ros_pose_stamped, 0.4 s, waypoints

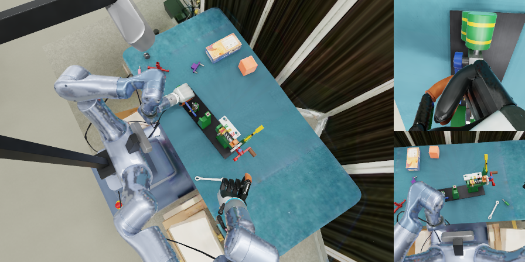R 341 -297 402, 96 6 -26, -25 -18 -95, 16, tips -34 96 110, -57 111 138, -43 77 79, -57 76 66, -73 78 56. L 345 161 43, -5 -24 -97, 98 17 -9, 8, tips 11 98 112, 34 114 138, 30 83 80, 44 81 69, 59 84 56. Camera 197 -224 1051, 12 20 -97, 87 -50 0
right_pose: {position: {x: 0.3411, y: -0.2967, z: 0.4020}, orientation: {x: -0.622, y: 0.494, z: -0.453, w: 0.404}}
right_gripper: {position: 0.0156}
right_thumb: {thumb_x: -0.0341, thumb_y: 0.0960, thumb_z: 0.1100}
right_index: {index_x: -0.0575, index_y: 0.1109, index_z: 0.1375}
right_middle: {middle_x: -0.0426, middle_y: 0.0771, middle_z: 0.0787}
right_ring: {ring_x: -0.0569, ring_y: 0.0762, ring_z: 0.0661}
right_little: {little_x: -0.0726, little_y: 0.0781, little_z: 0.0564}
left_pose: {position: {x: 0.3445, y: 0.1608, z: 0.0435}, orientation: {x: 0.634, y: 0.763, z: -0.108, w: 0.058}}
left_gripper: {position: 0.0077}
left_thumb: {thumb_x: 0.0108, thumb_y: 0.0979, thumb_z: 0.1119}
left_index: {index_x: 0.0344, index_y: 0.1135, index_z: 0.1382}
left_middle: {middle_x: 0.0300, middle_y: 0.0834, middle_z: 0.0797}
left_ring: {ring_x: 0.0444, ring_y: 0.0814, ring_z: 0.0693}
left_little: {little_x: 0.0585, little_y: 0.0843, little_z: 0.0563}

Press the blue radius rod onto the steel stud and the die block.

right_pose: {position: {x: 0.3409, y: -0.2966, z: 0.4019}, orientation: {x: -0.622, y: 0.494, z: -0.453, w: 0.404}}
right_gripper: {position: 0.0204}
right_thumb: {thumb_x: -0.0338, thumb_y: 0.0962, thumb_z: 0.1096}
right_index: {index_x: -0.0575, index_y: 0.1107, index_z: 0.1375}
left_pose: {position: {x: 0.3506, y: 0.1614, z: 0.0435}, orientation: {x: 0.634, y: 0.763, z: -0.109, w: 0.058}}
left_gripper: {position: 0.0000}
left_thumb: {thumb_x: 0.0109, thumb_y: 0.0978, thumb_z: 0.1123}
